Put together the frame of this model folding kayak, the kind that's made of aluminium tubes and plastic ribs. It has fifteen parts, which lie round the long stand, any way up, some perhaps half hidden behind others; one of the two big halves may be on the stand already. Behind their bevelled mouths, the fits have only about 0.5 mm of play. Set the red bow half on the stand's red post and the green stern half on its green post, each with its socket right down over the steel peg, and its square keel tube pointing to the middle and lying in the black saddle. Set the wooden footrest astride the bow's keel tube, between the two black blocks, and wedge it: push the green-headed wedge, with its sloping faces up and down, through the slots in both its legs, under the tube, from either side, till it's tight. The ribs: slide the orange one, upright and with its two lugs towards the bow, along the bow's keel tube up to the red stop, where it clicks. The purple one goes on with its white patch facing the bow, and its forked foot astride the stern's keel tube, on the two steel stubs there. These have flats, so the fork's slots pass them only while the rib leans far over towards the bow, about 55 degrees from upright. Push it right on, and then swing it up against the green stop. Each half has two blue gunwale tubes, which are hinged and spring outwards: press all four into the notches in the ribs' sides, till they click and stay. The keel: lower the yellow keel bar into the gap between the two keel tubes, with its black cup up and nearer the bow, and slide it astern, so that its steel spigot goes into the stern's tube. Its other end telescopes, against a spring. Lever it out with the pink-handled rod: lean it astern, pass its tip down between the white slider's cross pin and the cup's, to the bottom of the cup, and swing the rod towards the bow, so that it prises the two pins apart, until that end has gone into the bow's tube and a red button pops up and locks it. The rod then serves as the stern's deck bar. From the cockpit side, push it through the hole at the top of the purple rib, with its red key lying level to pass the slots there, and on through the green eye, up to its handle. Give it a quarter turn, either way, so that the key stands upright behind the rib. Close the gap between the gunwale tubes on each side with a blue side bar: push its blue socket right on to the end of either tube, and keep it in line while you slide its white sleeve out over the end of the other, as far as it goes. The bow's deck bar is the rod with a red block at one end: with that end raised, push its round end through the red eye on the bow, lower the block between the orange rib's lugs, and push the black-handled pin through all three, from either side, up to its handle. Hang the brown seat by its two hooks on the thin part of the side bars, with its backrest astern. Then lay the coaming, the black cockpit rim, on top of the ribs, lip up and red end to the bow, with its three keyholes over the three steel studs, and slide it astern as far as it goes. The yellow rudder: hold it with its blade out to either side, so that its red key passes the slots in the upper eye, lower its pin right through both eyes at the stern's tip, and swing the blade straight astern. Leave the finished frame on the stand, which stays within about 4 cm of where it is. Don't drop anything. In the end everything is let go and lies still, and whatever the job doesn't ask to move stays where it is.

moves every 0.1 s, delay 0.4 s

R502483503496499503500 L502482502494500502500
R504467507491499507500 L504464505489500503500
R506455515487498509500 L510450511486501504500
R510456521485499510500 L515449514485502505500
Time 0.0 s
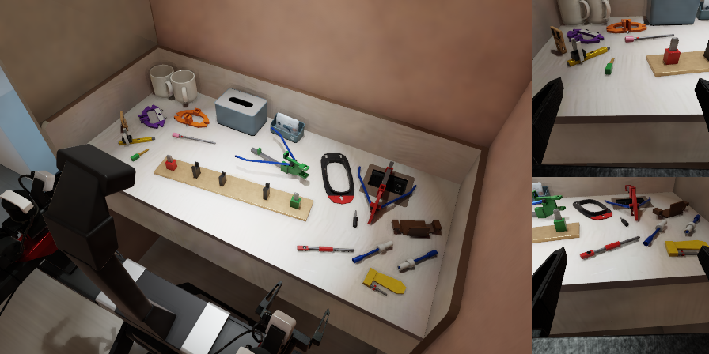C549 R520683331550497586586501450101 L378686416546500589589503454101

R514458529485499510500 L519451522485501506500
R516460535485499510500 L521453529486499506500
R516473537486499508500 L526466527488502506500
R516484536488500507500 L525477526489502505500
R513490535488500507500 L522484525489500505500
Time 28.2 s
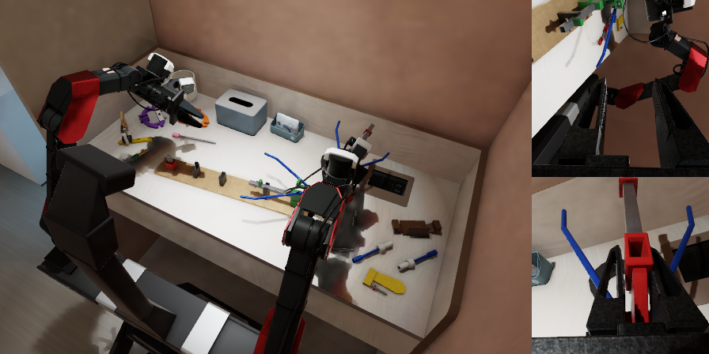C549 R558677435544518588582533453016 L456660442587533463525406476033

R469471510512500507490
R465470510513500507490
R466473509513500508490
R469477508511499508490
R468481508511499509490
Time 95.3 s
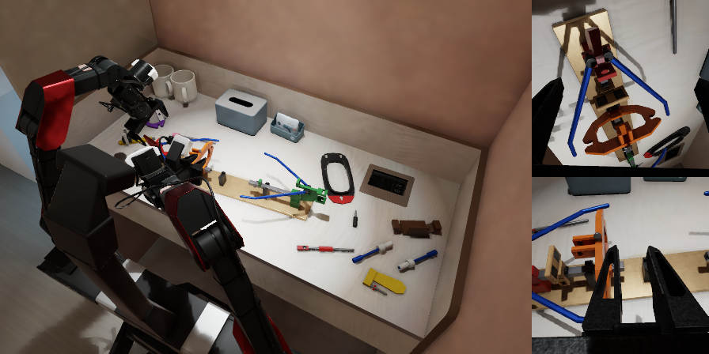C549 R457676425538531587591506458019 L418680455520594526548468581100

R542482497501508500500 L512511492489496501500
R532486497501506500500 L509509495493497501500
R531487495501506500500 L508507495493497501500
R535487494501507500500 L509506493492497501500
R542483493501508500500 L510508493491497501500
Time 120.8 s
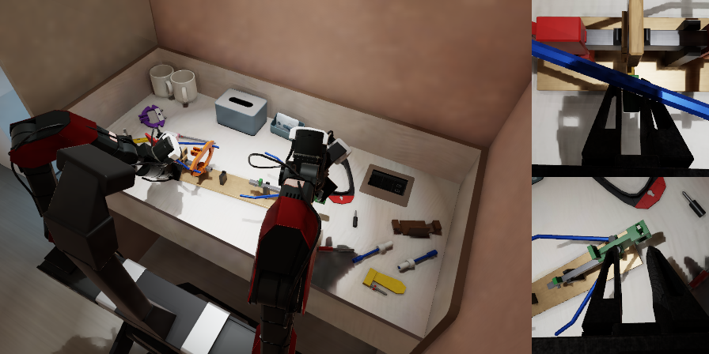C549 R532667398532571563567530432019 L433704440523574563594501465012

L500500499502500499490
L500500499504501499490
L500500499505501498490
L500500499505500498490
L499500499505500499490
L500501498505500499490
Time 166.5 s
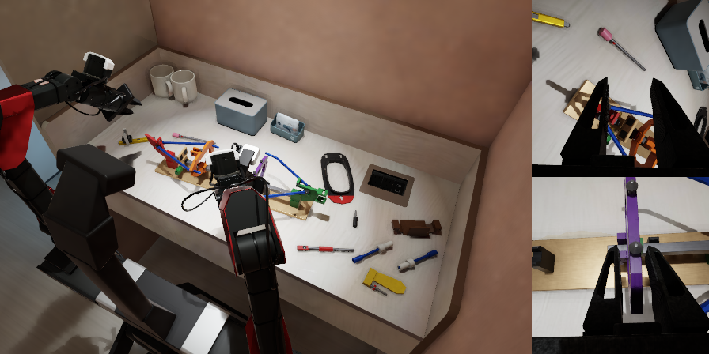C549 R491689419528556578593505464019 L404667466533571562576441527029

R492479482500500503500
R495470483502502505500
R502471489502505509500
R507474493502507513500
R511485499500509515500
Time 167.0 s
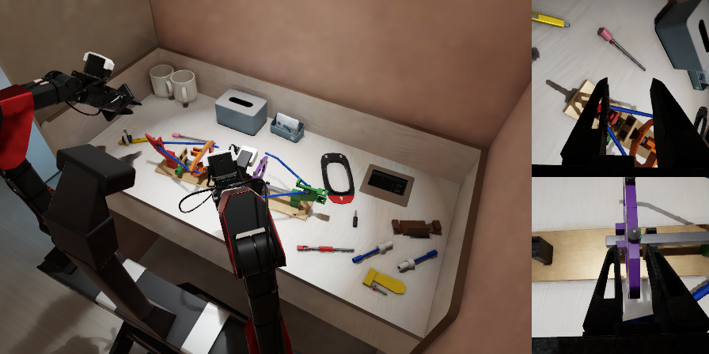C549 R490688415528558576593504463019 L404667466533571562576441527029

R513494504498511515500
R513501507497511515500
R513505508496511515500
R514507507495512514500
R514507506495512514500
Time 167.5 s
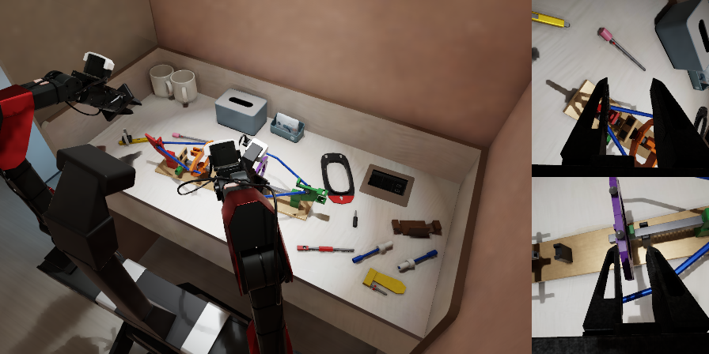C549 R493677412524564573584525451019 L404667466533571562576441527029

R513507505496512514500
R513507504496513514500
R513506503495513514500
R513506503495513514500
R513505502496513514500
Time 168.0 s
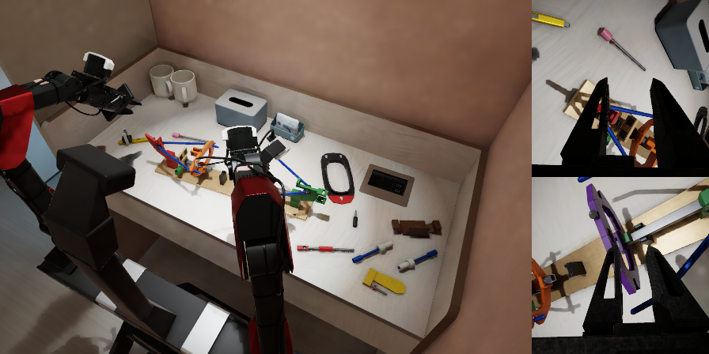C549 R499680414520574564563541433019 L404667466533571562576441527029

R513506501495513513500
R513505500495514513500
R512505500495514513500
R512505499495513513500
R512504499496514513500
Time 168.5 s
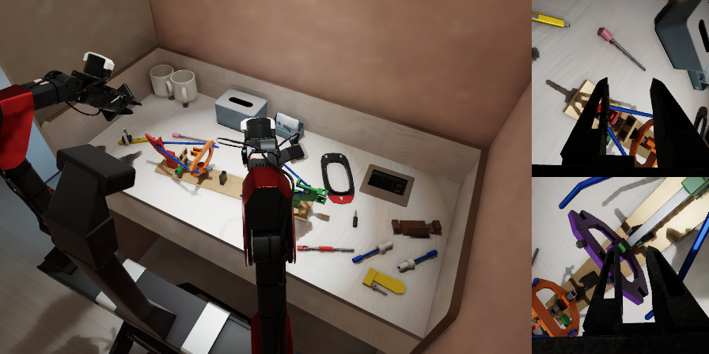C549 R504681415513583554534547419019 L404667466533571562576441527029

R513504498496515513500
R512505497495514512500
R512509499494514512500
R511513501494514512500
R508511501495508507500
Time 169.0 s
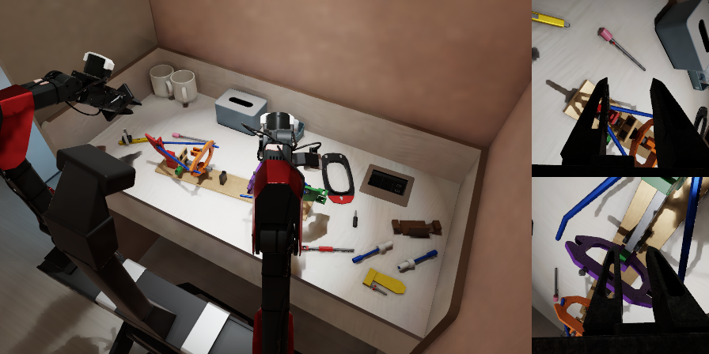C549 R509683414505589545501545411019 L404667466533571562576441527029

R505511501496505504500
R503510503497505504500
R504510502497505505500
R504510502497504504500
R504509501497504503500
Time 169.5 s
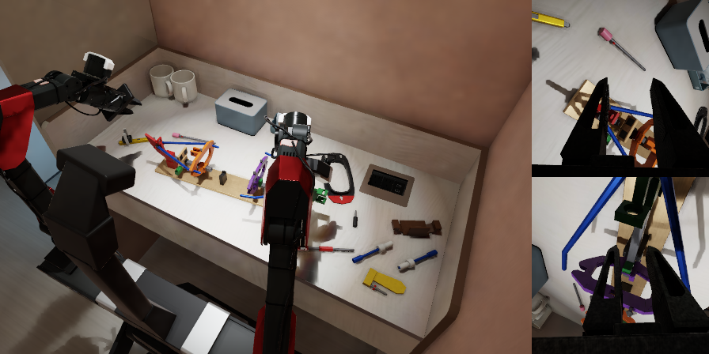C549 R513686414498593538478537410019 L404667466533571562576441527029

R503509502497504503500
R503509502497504503500
R503508502498503503500
R502505500
R501502500
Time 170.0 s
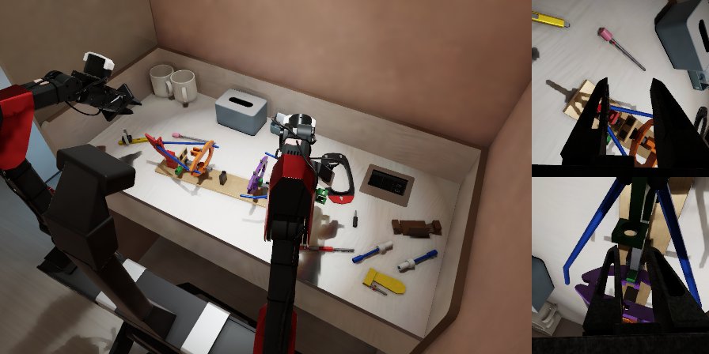C549 R515690415495594534469531410019 L404667466533571562576441527029

hold
hold
R500501500500500500540
R500501500500500500540
R500500500500500500540
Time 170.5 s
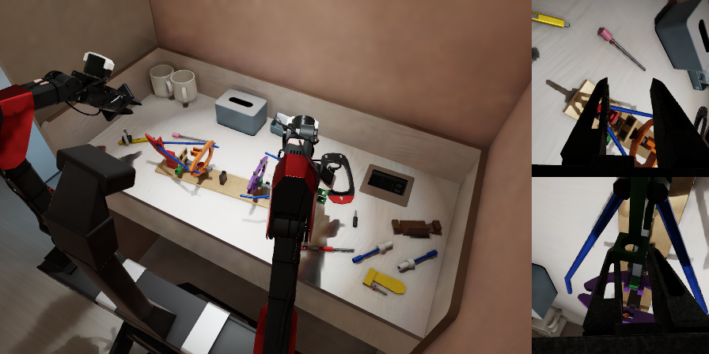C549 R516692415494594533466529410019 L404667466533571562576441527029

R500500498499500500540
R499503494497500501536
R498507490495500501520
R498509490494500501507
R498511490494500501500
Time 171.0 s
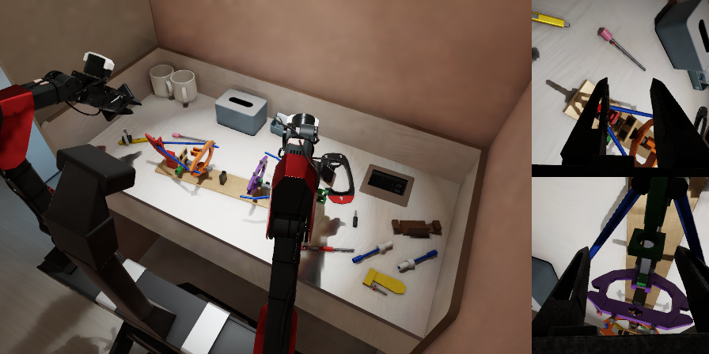C549 R516690418495592538466534412079 L404667466533571562576441527029

R498511490494500501500
R499511490494500501500
R497517492493500501500
R496521493493500500500
R496524494493499500500
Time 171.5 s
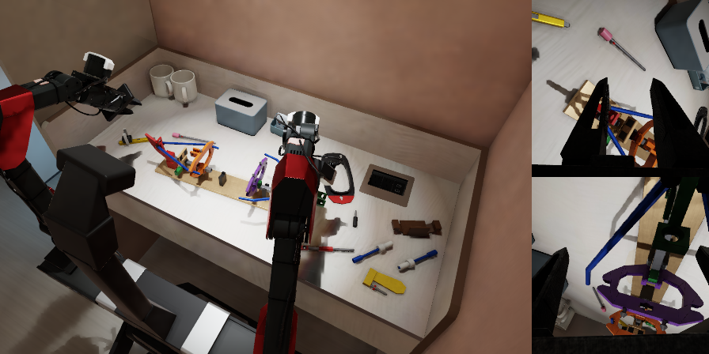C549 R516689418494592539466535413098 L404667466533571562576441527029

R497524493493499500500
R498524491492500500500
R499525491492500500500
R499525490491500500500
R499525489491500500500
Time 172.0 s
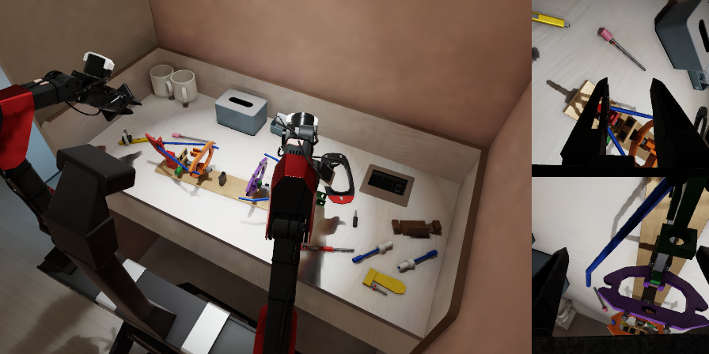C549 R515691420494591541465536413098 L404667466533571562576441527029

R499526489491500500500
R499525488490499500500
R499523486490499500500
R500522486490500500500
R500522486490500500500
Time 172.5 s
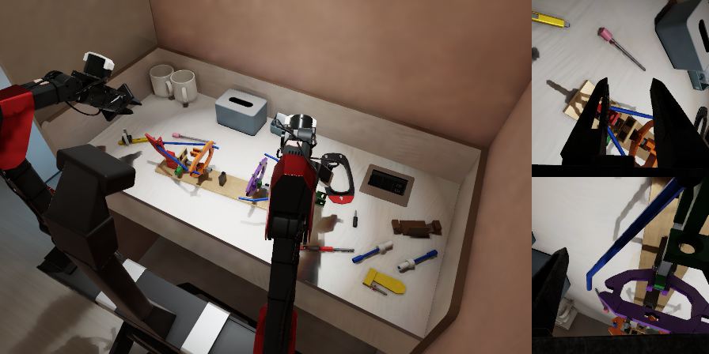C549 R515692422494591542465537414098 L404667466533571562576441527029

R500522486490500500500
R500522486490500500500
R500522486490500500500
R500522486490500500500
R500522486490500500460
R500522486490500500460
R501518490492500500468
R501510496496500500487
R501506497498500500495
R501504498
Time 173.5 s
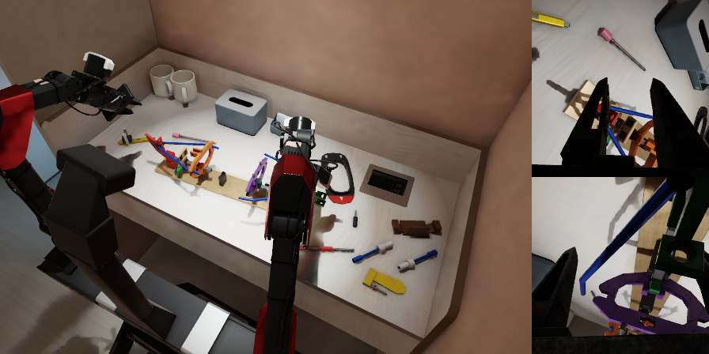C549 R514695420493592538465534412074 L404667466533571562576441527029

R501503498
R500503498
R500503498
R500503498
R500503498
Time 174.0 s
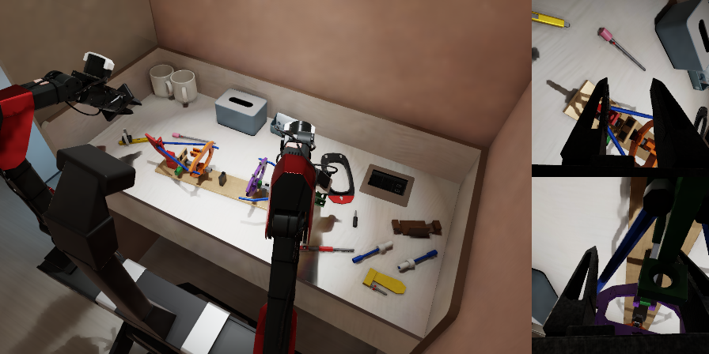C549 R515698418494594534465530411051 L404667466533571562576441527029

R500503498
R500503498
R500503498
R500502498
R500503498
R500503498498500500540
R500503498498500500540
R499505494497500500536
R498509491495499501518
R497511490494499501508
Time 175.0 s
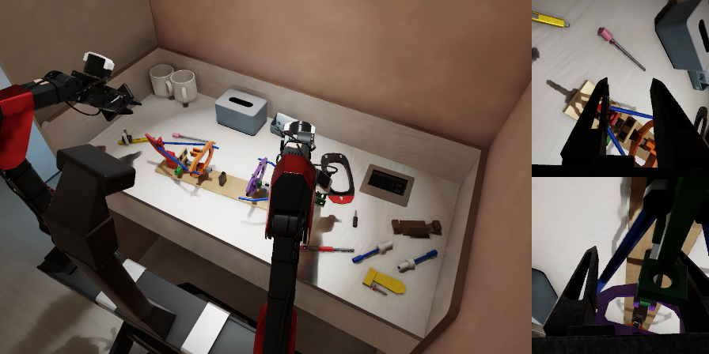C549 R515697420494593536465532412064 L404667466533571562576441527029

R498512490493500501500
R498512490493500501500
R498513490493500501500
R499504487494500501500
R500495485494500501500
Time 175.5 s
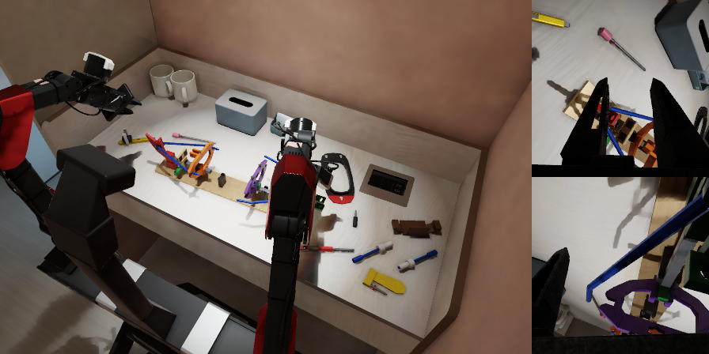C549 R515695421494592539466535413097 L404667466533571562576441527029

R501491484494500500500
R502487489
R503489493
R502491495
R502495497
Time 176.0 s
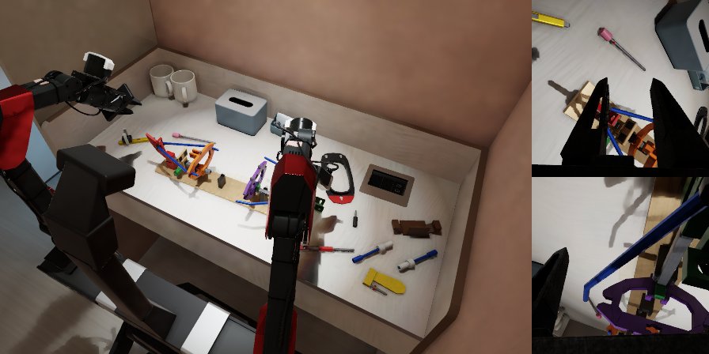C549 R515694417493594535466530411098 L404667466533571562576441527029

R501496498
R501497499
R501497499
R501497499
R501497499
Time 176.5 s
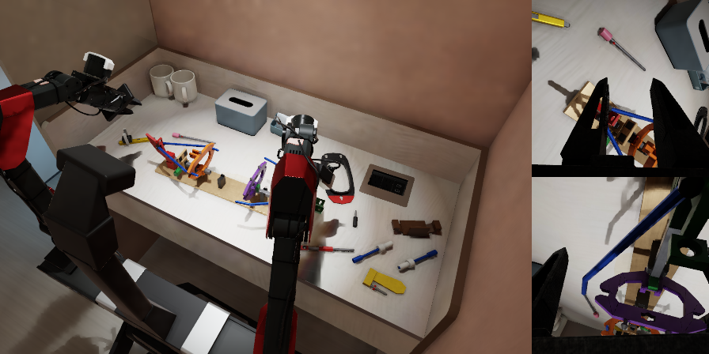C549 R515692416494594533466529411099 L404667466533571562576441527029

R501498499
R501498499
hold
hold
R500497501
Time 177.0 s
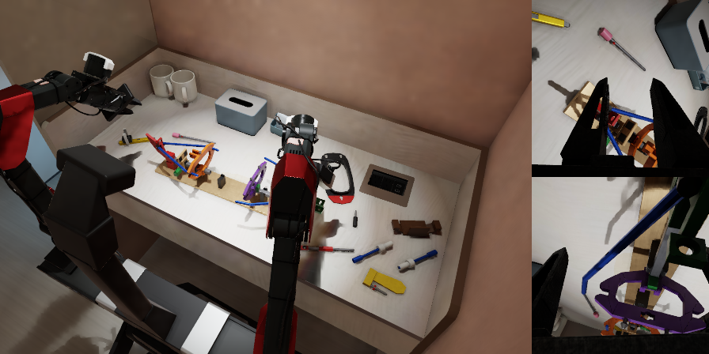C549 R515691416494594533466529411099 L404667466533571562576441527029

R499494502
R498485501503500500500
R497480502505500499500
R495477493504502500500
R493476484502502501500
R493485487501502502500
R493496492500503503500
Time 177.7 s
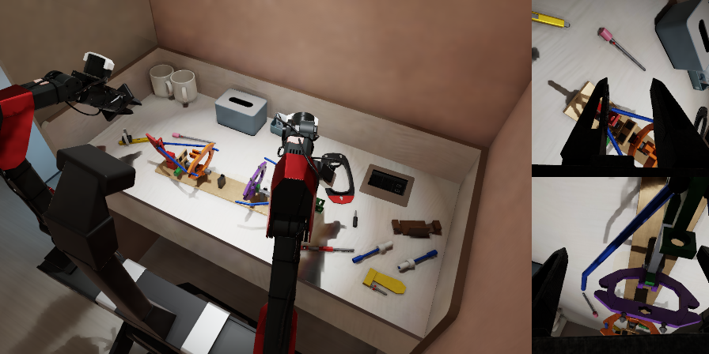C549 R516689414495595532466528410099 L404667466533571562576441527029

R494502496500502503500
R495502500
R496501505502500501500
R496500508502501501500
R497503509
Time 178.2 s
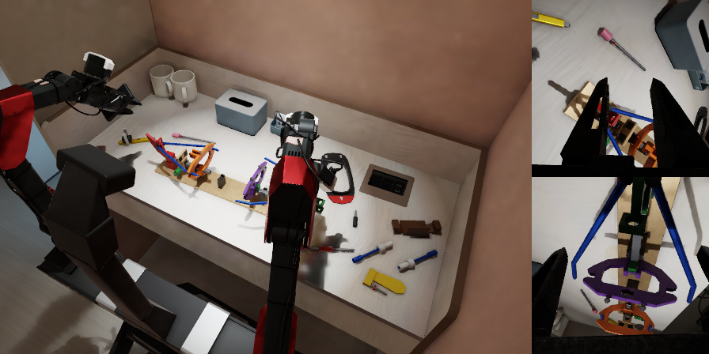C549 R514685405494596527461523411100 L404667466533571562576441527029

R497505509502500501500
R497505510502500501500
R497503509
R497500509503500501500
R496498508503500501500
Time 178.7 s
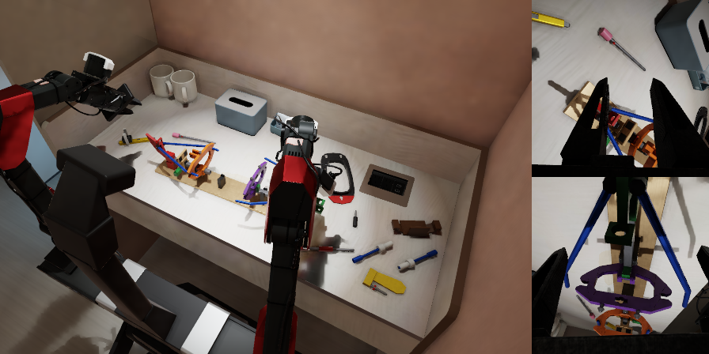C549 R514687405494597525460521411100 L404667466533571562576441527029

R496498508503500501500
R497498508503500501500
R497498508503500501500
R497498506503499500500
R498499504
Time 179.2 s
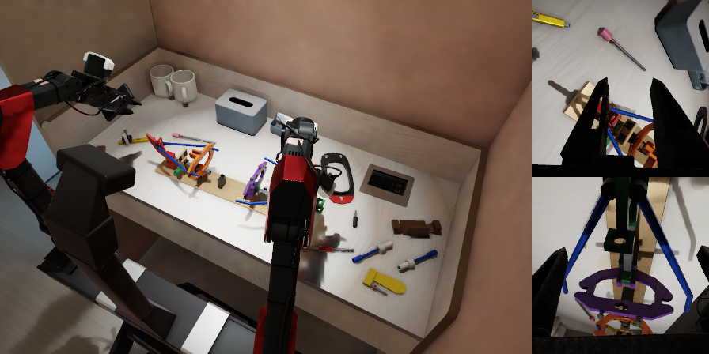C549 R514689405494597524459519411100 L404667466533571562576441527029

R499499502
hold
hold
R499504501
R499509503
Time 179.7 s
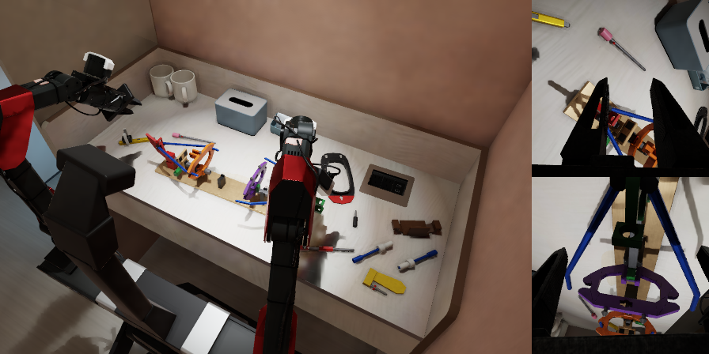C549 R514688407493596526459522411100 L404667466533571562576441527029

R499514503
R499514503
R499513502
R499508501
R499506500
R499506501
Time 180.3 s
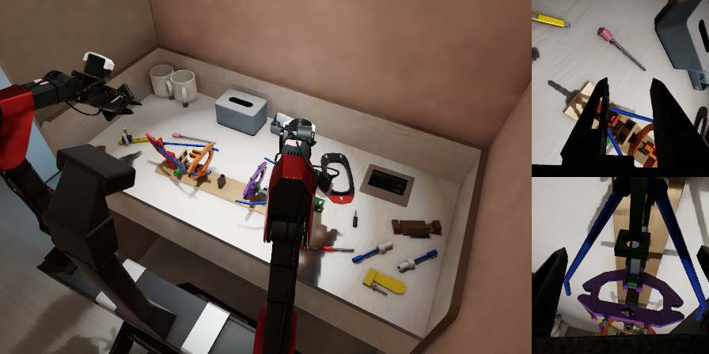C549 R513693409493596527460522411100 L404667466533571562576441527029

R500507501
R500507502
R500507501
R500506501
R500504500
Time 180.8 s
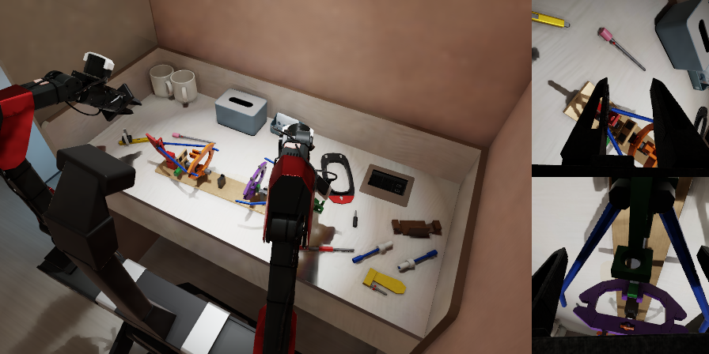C549 R513696409493596527460522411100 L404667466533571562576441527029

hold
hold
hold
hold
R500500500499500500460
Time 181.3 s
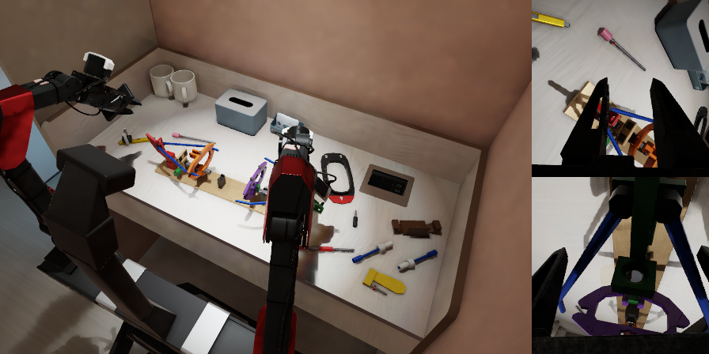C549 R513698410493596527460522411100 L404667466533571562576441527029

R500500500499500500460
R500501499499500500466
R500501498499500500484
R500500499499500500488
R500500499500500500488
R500501499499500500488
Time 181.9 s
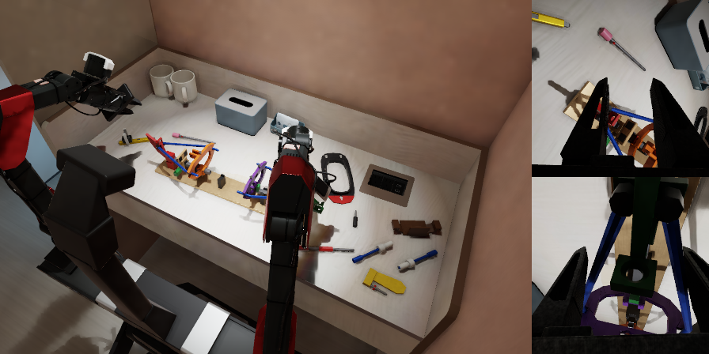C549 R513698410493596527460522411066 L404667466533571562576441527029

hold
hold
hold
hold
R500500499500500500537
R500500499500500500537
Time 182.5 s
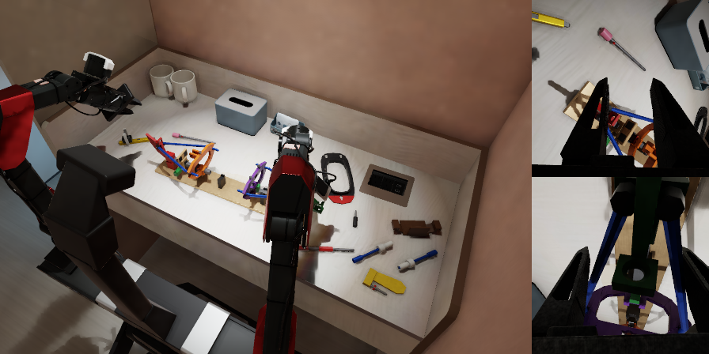C549 R513698410493596527460522411064 L404667466533571562576441527029

R500499501501500500526
R500499502501500500506
R500499502
R500499502
hold
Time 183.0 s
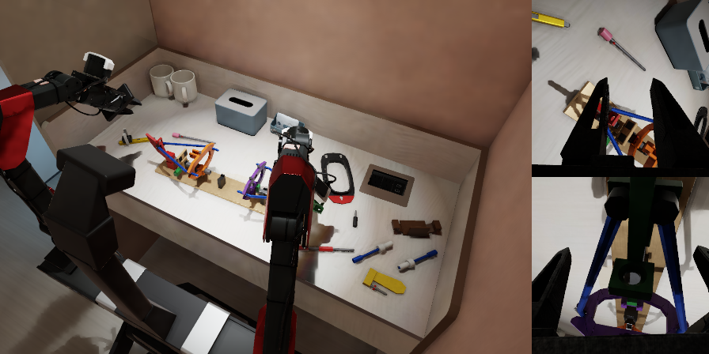C549 R513698410493596526460521411099 L404667466533571562576441527029

R502488498
R503477495
R503474495
R504475495
R503482496
R503487498
R502493499
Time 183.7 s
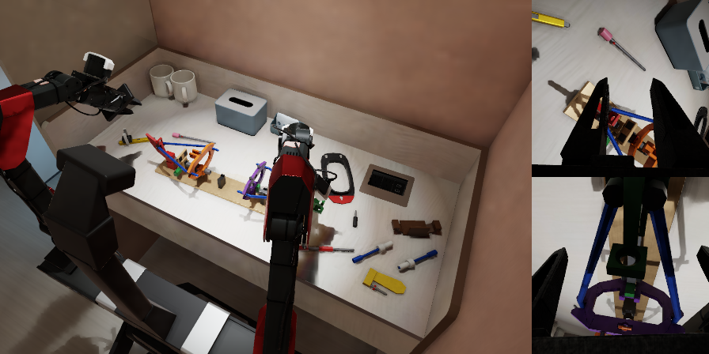C549 R513693408493597525460520411100 L404667466533571562576441527029

R501497500
hold
hold
hold
R505491492502499499460
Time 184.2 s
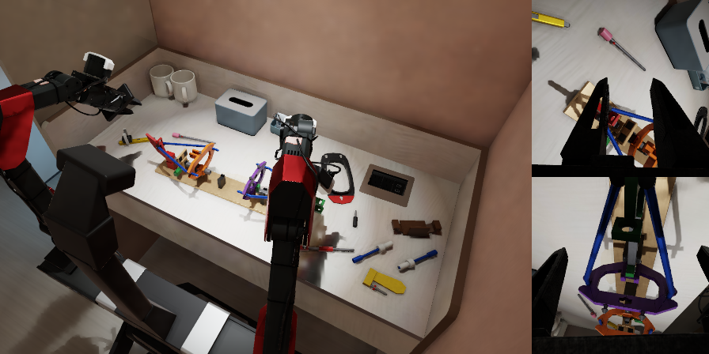C549 R514687407493596526460521411100 L404667466533571562576441527029

R509481485503497497460
R521481484505494493460
R529486488505491490478
R535496489503491490490
R537503490501490490500
R528504491500494492500
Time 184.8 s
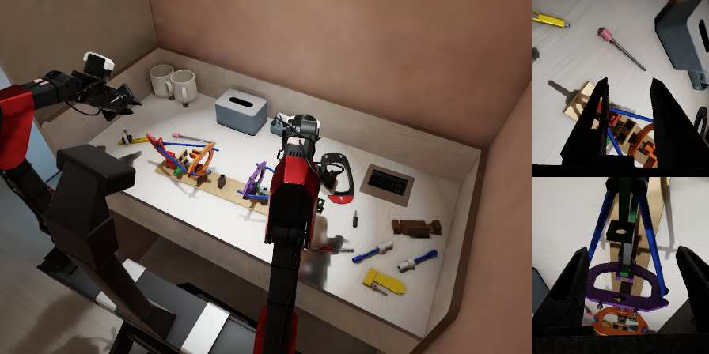C549 R517682403496596529467526409054 L404667466533571562576441527029

R527505490499494492500
R531505488499490490500
R527504490499494492500
R526504488498494492500
R529505486498490490500
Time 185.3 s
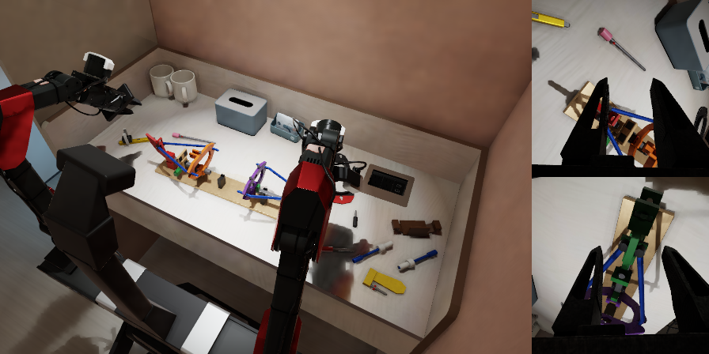C549 R532683399506595531488531406044 L404667466533571562576441527029

R526505486498494493500
R525505484497494493500
R528506482496491490500
R523505484497494492500
R522505482496494493500
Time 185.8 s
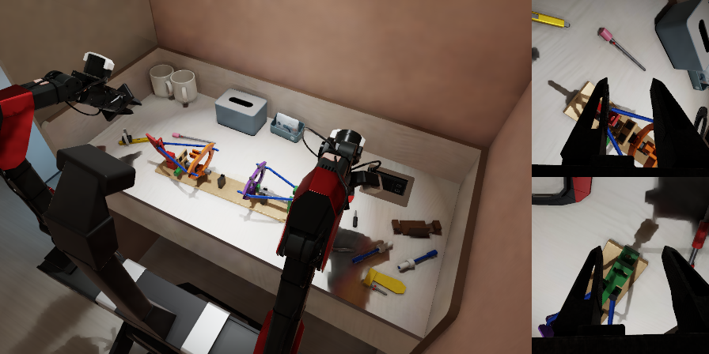C549 R545686394515594529506529404044 L404667466533571562576441527029

R526505479495491491500
R522504481496494493500
R520506480495494494500
R523508478493491492500
R519507481495495494500
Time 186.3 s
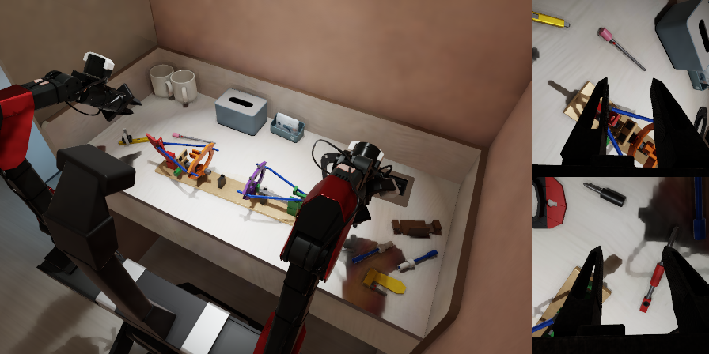C549 R558690386526593525527518405044 L404667466533571562576441527029

R515512487496497497500
R515517491495496497500
R514518492495497498500
R509518496496499500500
R507517499
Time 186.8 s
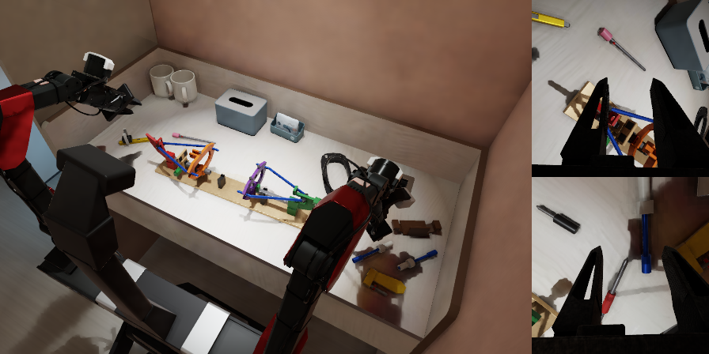C549 R567693378533592521540507408044 L404667466533571562576441527029

R505515501
R504513500
R503510500498499500500
R503508500
R503508500
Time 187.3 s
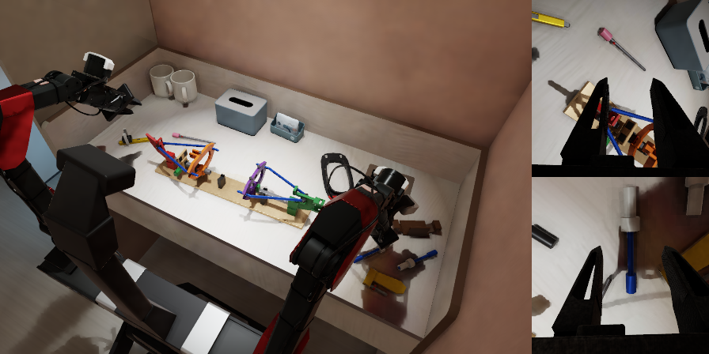C549 R571700376534592518542502409044 L404667466533571562576441527029

R503508501
R503509500
R502506500
R502503499
hold
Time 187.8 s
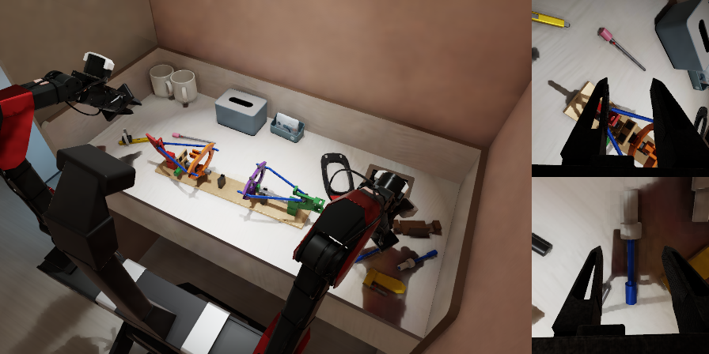C549 R572704377534593517543501410044 L404667466533571562576441527029

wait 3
R503507500
R504513501
R502512500
R502511500500499500500
R502510501
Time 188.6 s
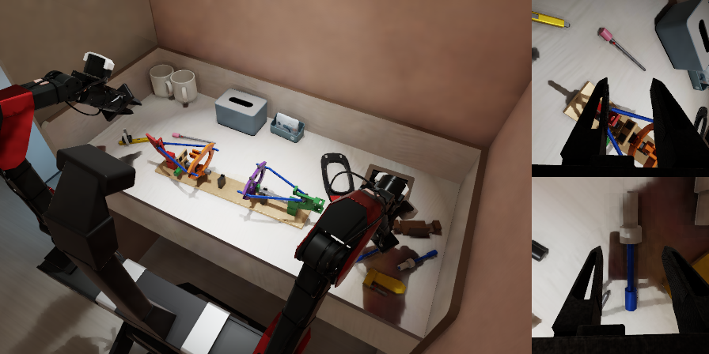C549 R573706377534592517543501410044 L404667466533571562576441527029

R502510500
R501508500
R501507500
R501508500
R501507501
